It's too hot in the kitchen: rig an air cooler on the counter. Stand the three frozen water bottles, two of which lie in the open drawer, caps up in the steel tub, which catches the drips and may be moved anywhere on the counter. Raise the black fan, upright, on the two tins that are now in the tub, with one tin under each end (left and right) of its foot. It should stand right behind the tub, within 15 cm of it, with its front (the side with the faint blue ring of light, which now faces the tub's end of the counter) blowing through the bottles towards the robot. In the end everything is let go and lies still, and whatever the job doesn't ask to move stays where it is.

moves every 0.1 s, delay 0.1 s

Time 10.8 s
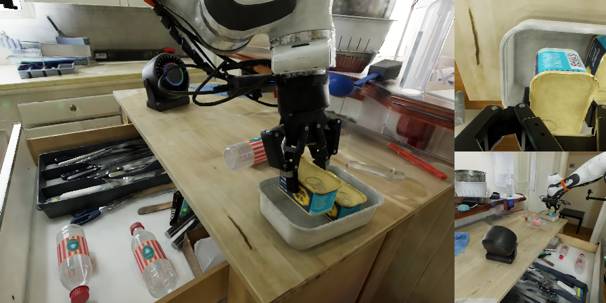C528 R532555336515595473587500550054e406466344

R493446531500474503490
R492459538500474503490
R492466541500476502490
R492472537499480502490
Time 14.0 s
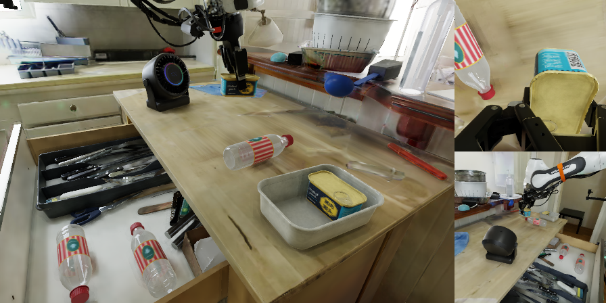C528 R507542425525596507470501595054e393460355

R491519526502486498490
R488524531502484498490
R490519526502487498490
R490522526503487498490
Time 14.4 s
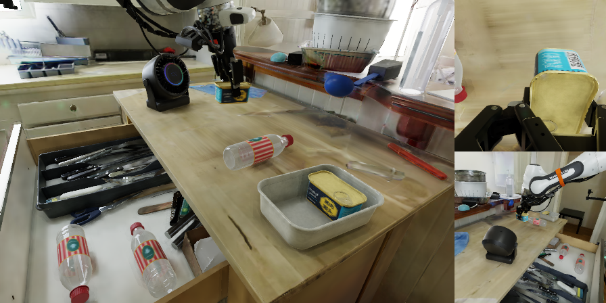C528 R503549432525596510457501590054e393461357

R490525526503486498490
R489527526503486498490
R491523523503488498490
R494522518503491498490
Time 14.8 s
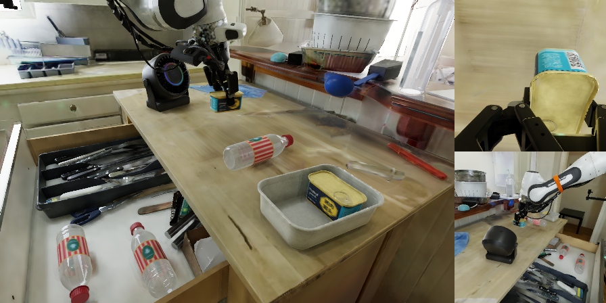C528 R499558439524596514445502583054e395463359

R497519513503493499490
R498517510503495499490
R499514509503496499490
R500510509503497499490
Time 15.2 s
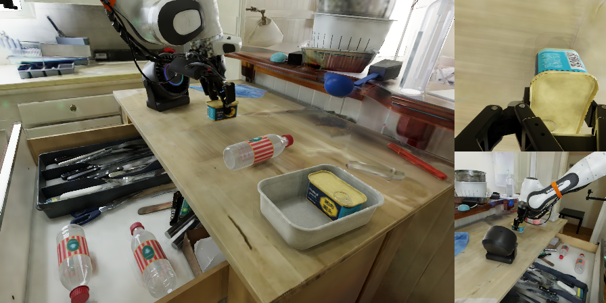C528 R497565442523596516439502579054e396465360

R501508507503498499490
R502506506
R503505505
R503505505
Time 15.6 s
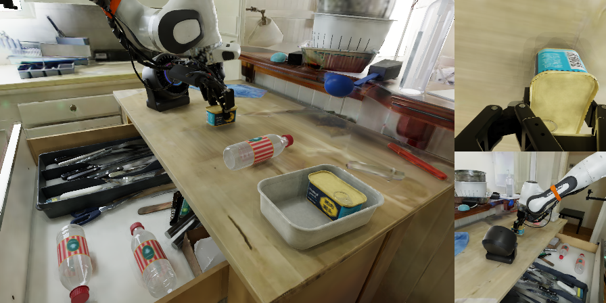C528 R497569443523596517437502578054e397466361

R503505505
R503503504
R503501504
R502500503
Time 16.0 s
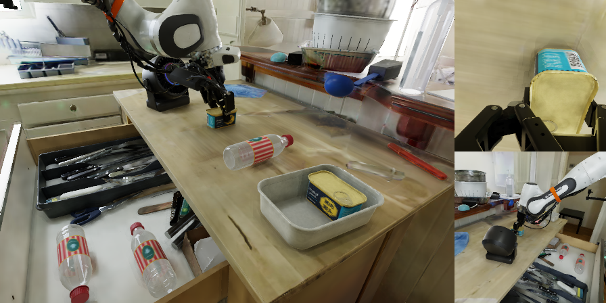C528 R497571443523596517437502578054e398467361

R502500503
R502500503
R502500503
R501500503
R501500502
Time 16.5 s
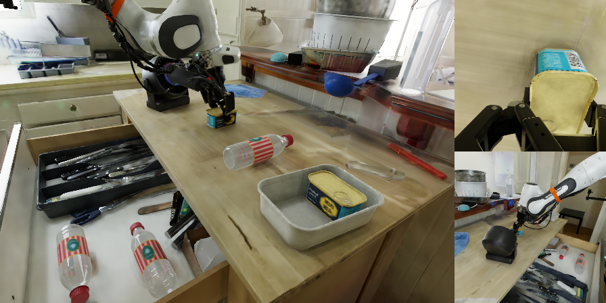C528 R497571443524595518437501578054e398467361

hold
hold
hold
hold
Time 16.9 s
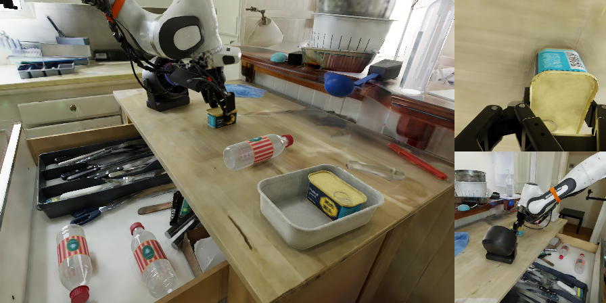C528 R497571444524595519437500578054e398467361

hold
R500500500500500500522
R500499500500500500522
R500499500500500500522
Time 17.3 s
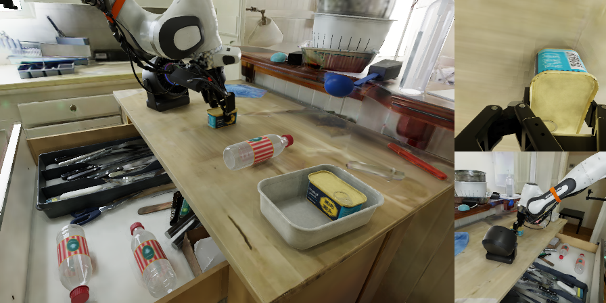C528 R498571444524595519437500578058e398467361

R499500500499500500514
R499489500499500500505
R499479499
R500461498499504501500
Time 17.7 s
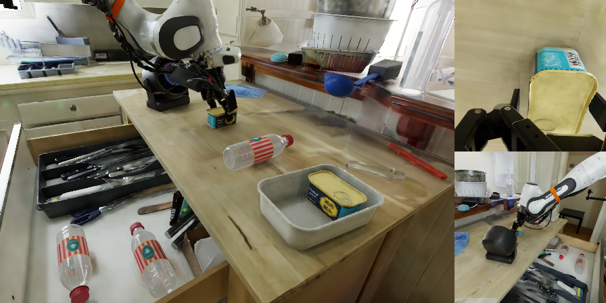C528 R498570444524595520437500578075e398466361

R500446497499508502500
R500447493499515505500
R501453489499522506500
R504465485498526507500
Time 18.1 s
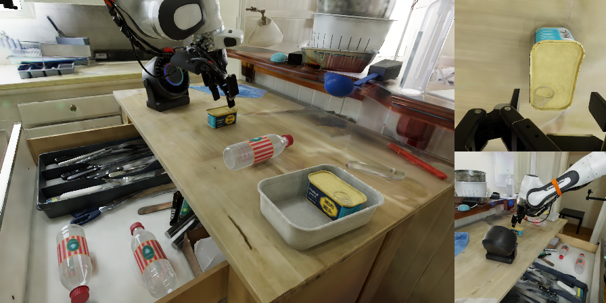C528 R499558444524595519443498582075e396464359

R507474482498528506500
R511479479498529506492
R513481477498529505492
R517481472497530505495
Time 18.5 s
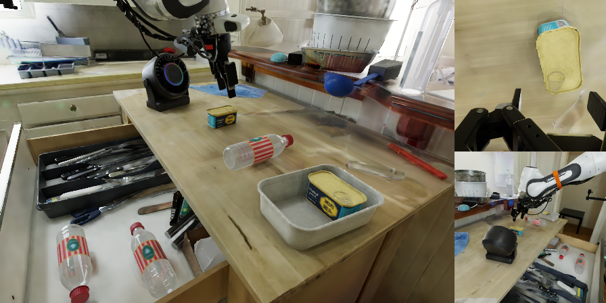C528 R501550439523596514464495593070e394463359

R519481468497530504500
R523482464497529503500
R525485461496527502500
R522489466496523502500
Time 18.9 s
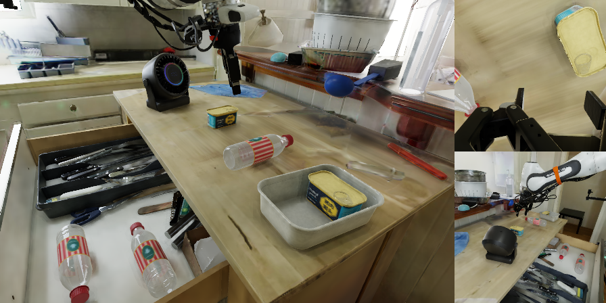C528 R507545430522597507490495599067e395463358

R522493465496521501500
R523495464496521500500
R523496462496521500500
R524497458496521500500
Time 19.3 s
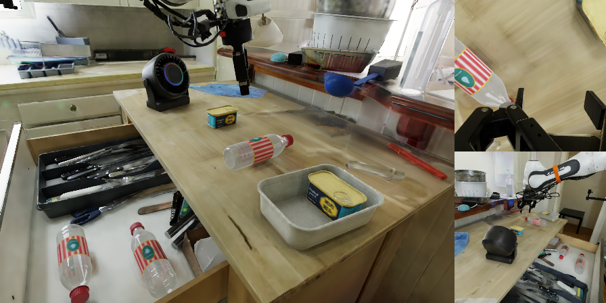C528 R513543419523597501509496599067e396463357

R525498455495521500500
R525499454495521500500
R519499466496516500500
R519500466496516500500
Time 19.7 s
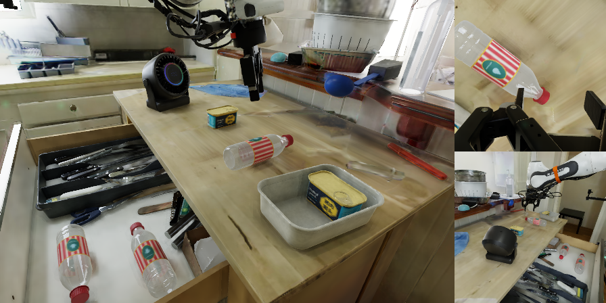C528 R520543407522597496526498596067e398464356

R519500464496517500500
R521501458495519499500
R517500467496516499500
R517501465496516499500
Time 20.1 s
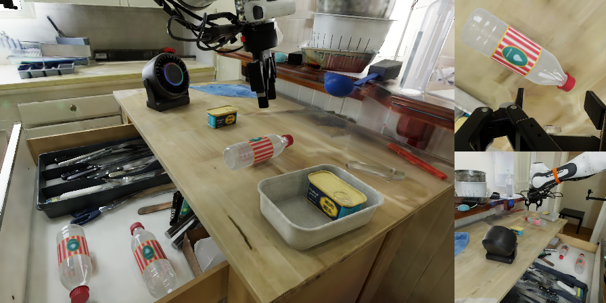C528 R525545397522597492539499592067e401466355

R518501463496517500500
R520502458496519499500
R517501467496516500500
R517502465496516500500
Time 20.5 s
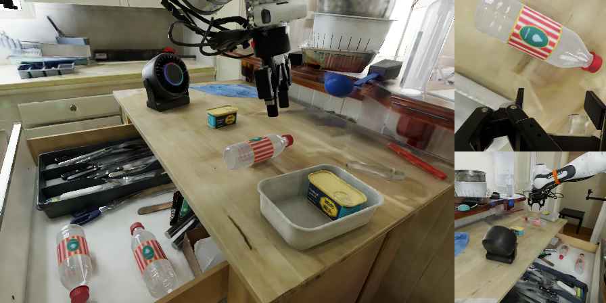C528 R530546386522597488551499586067e403467354

R518502464496517500500
R520503459496520499500
R516502468497516499500
R516503467497516499500
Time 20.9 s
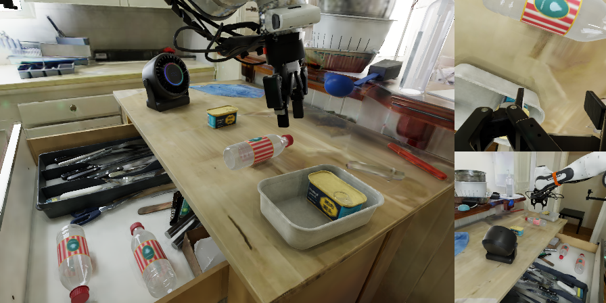C528 R534548376520596483563500578067e406470353

R516504466497517499500
R518504462497519499500
R515502470497516500500
R514502472498515500500
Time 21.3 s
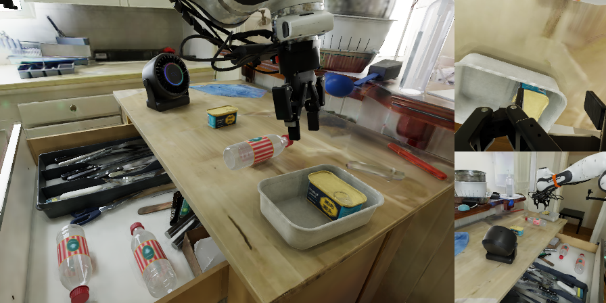C528 R539550365519596480572500569067e410473352

R513502476498514500500
R512501477498514499500
R511501479497513499500
R510500482497511500500
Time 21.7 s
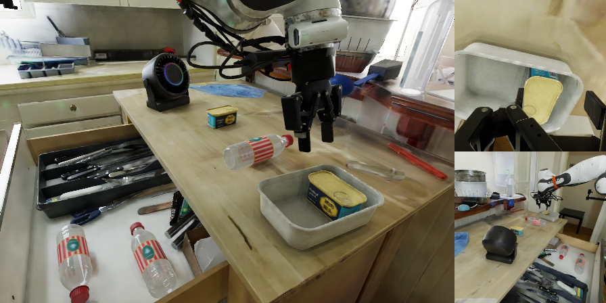C528 R542552357518596478579500561067e413476351

R507499487497509500500
R506498489498508500500
R505497490498508500500
R504497490498508500500
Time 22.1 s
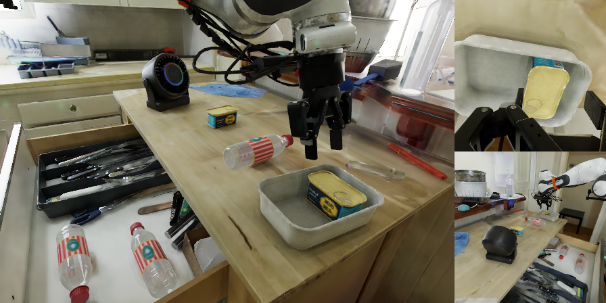C528 R544553353517596476583500556067e415479350

R504497490498508500500
R504497490498508500500
R504497492498507500500
R503497494498505501500
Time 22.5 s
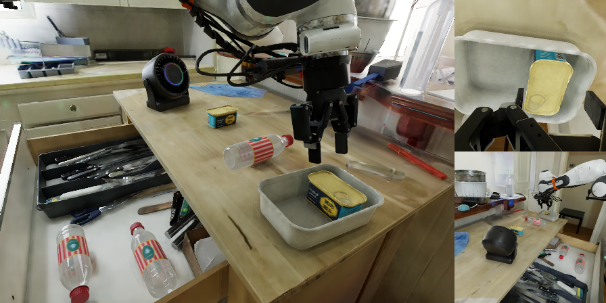C528 R545553351516596475585499553067e416480349

R501496497498504501500
R500496498498504501500
R500495499498504501500
R500495499498504501500
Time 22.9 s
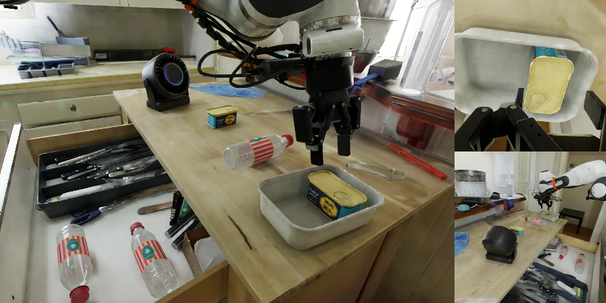C528 R546554350516596475586500552067e417481349

R501496499498503500500
R501498500
hold
hold
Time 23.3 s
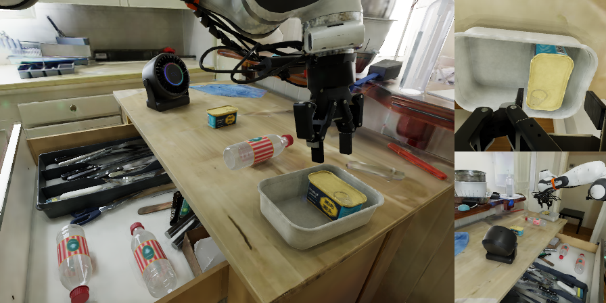C528 R546553350515595474587500549067e418482349

hold
hold
hold
hold
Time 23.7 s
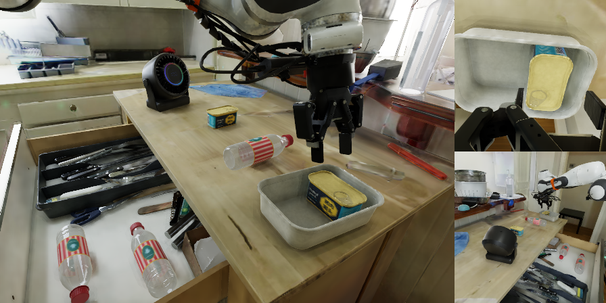C528 R546553350515595473587501549067e418483350

R501507497500502500500
R502516495500503500500
R504526492500504500500
R506532491500504500500
R507528493
R509524493
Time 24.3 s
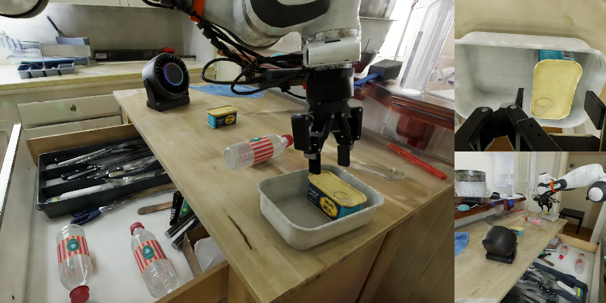C528 R546559348512595471589503545067e419485350

R510520495
R510517495
R509515496
R509512497
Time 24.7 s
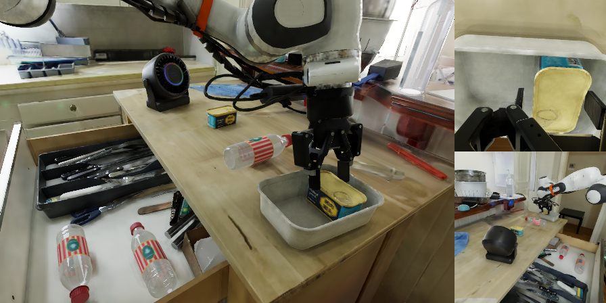C528 R546565346511595470590503544067e421488350

R508511498
R508510498
R508510498
R508511498
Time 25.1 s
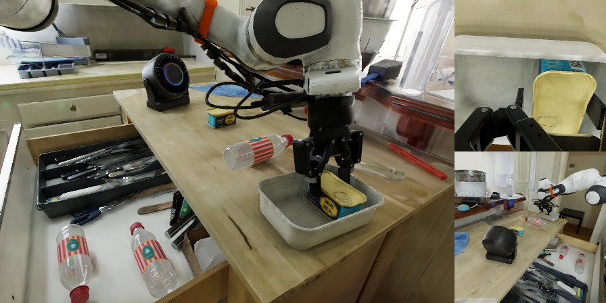C528 R547568345511595470590503544067e421489350

R507509498
R507506499
R506504500
R506502500
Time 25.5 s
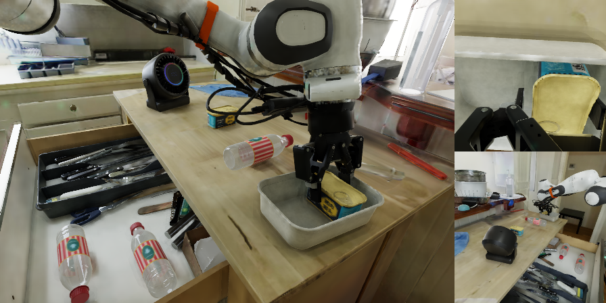C528 R547570344511595470590503544067e422490350

R506502501
R506502501
R504502500
R502502500
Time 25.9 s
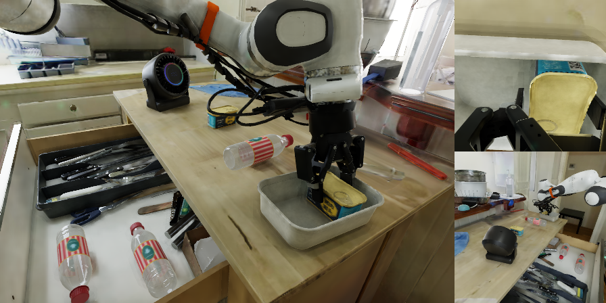C528 R548570344513595471590502544067e422490350

R501502501
R499502502
R499501502
R499500502
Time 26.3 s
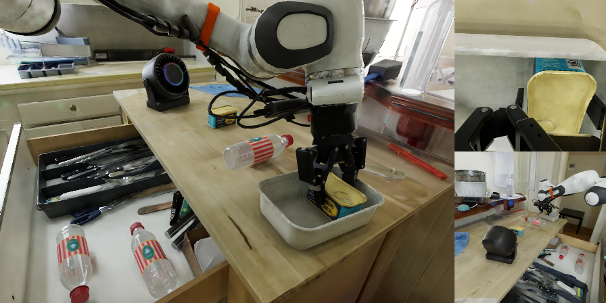C528 R549570344513595471590501544067e422491349

hold
hold
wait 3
R499499499500500500460
R499499499500500500460
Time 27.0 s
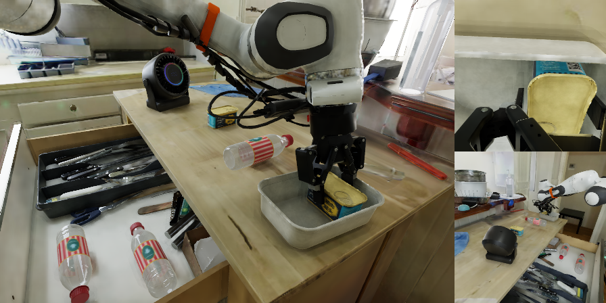C528 R549571345513595472590501544065e422491349

R499499499500500500460
R498499499500500500460
R498499499500500500460
R498499499500500500460
